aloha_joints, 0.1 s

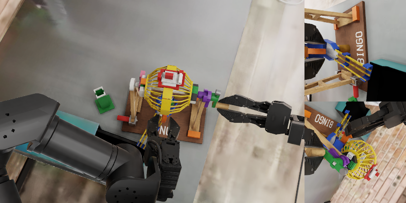R joints 5 -52 4 -105 -20 -18 56, 438 -159 168, 33 90 -29, 85 -15 50, 17. L joints -109 23 -125 -136 -52 24 -82, 401 7 139, 73 -8 -68, 20 98 9, 30. Camera 154 42 1013, 33 0 -94, -1 -100 0
[-1.896, 0.399, -2.185, -2.372, -0.901, 0.423, -1.426, 0.27, 0.086, -0.905, 0.065, -1.839, -0.345, -0.320, 0.970, 0.16]

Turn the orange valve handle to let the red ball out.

[-1.895, 0.399, -2.190, -2.361, -0.901, 0.416, -1.416, 0.28, 0.086, -0.905, 0.065, -1.839, -0.345, -0.320, 0.970, 0.10]
